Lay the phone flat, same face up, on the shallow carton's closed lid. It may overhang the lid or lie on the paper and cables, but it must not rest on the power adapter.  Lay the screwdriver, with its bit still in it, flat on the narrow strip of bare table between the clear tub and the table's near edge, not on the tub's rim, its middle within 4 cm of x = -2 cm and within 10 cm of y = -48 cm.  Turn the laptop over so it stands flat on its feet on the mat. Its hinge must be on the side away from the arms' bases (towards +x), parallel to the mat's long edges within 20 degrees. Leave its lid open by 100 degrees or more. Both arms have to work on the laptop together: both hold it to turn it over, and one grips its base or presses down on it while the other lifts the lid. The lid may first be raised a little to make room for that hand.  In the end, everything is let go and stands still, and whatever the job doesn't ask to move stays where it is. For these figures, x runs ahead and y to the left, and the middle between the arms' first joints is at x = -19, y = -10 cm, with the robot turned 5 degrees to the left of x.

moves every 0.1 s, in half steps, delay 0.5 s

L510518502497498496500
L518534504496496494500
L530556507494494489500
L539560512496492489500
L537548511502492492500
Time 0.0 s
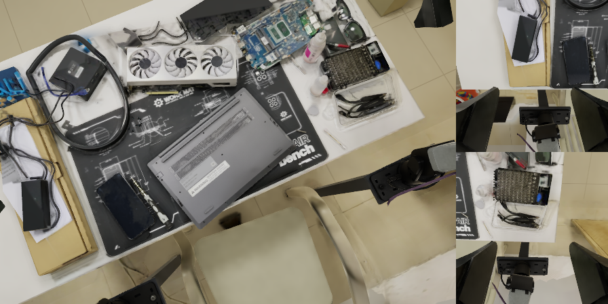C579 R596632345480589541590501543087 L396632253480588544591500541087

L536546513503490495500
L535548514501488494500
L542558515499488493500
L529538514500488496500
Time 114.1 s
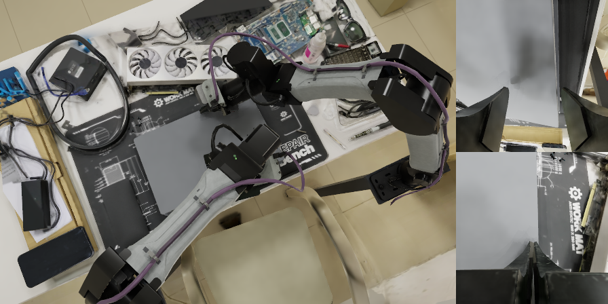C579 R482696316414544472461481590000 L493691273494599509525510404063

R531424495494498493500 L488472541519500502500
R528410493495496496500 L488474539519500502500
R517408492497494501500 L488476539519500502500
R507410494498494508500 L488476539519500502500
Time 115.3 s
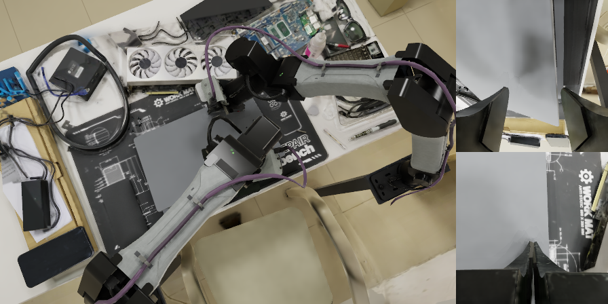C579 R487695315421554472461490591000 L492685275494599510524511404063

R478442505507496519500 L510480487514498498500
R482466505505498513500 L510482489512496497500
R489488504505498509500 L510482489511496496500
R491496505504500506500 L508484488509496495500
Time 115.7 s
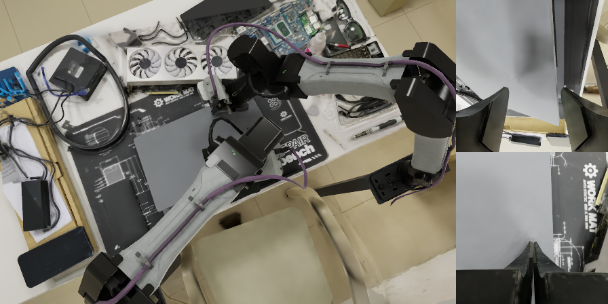C579 R489692315422555471460492591000 L492684275493599511523513404063

R493498506 L508484488507498494500
R496502505 L508484488507498494500
R498504504 L509484486507498494500
R500506500 L508486488504498495500
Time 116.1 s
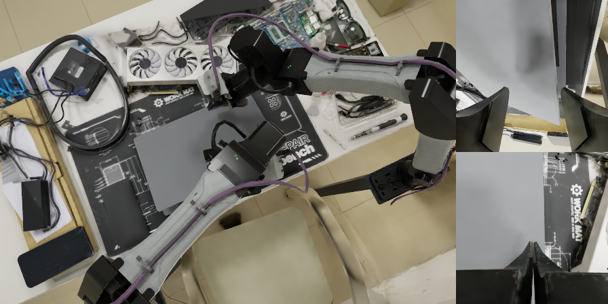C579 R488685315419550470459489591000 L492684275491599515523516404063

R502508501 L508492484
R503510499 L500508467487500499500
R503510499 L496518461481500502500
R504510500 L497518463481500502500
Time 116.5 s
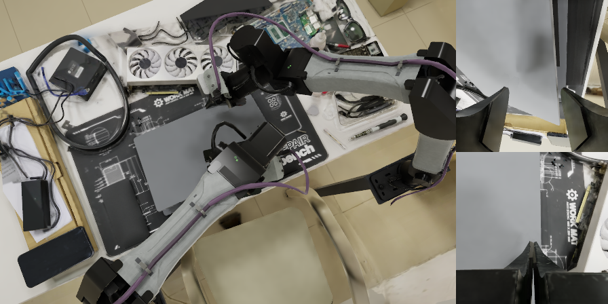C579 R486683315418548470459486590000 L492683276492598518523520405062

R504510500 L501510470485500499500
R503508499 L501508474487500500500
R503508499 L500506480488502501500
R503508499 L500506487493502501500
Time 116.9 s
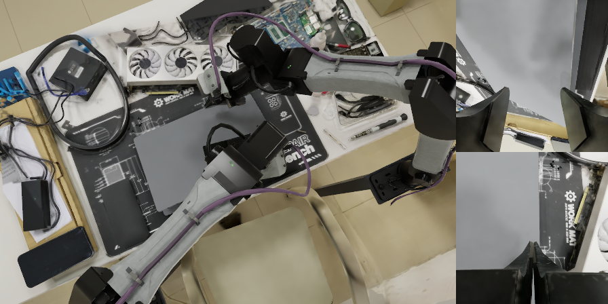C579 R486683316417548471459485590000 L493681278493596525525526407062

R503508499 L499504493
R503508499
R503508499
R503506499
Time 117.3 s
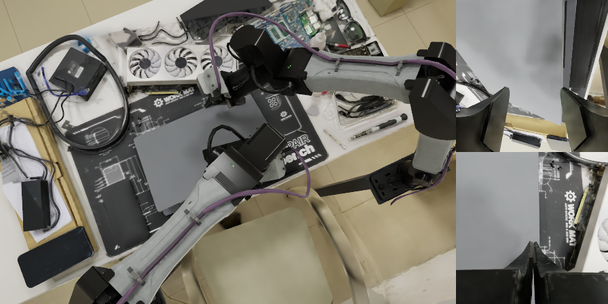C579 R486683316417548471459485590000 L493681276494598521525522406062

R502506501
R502506501
R502504501
R502504501
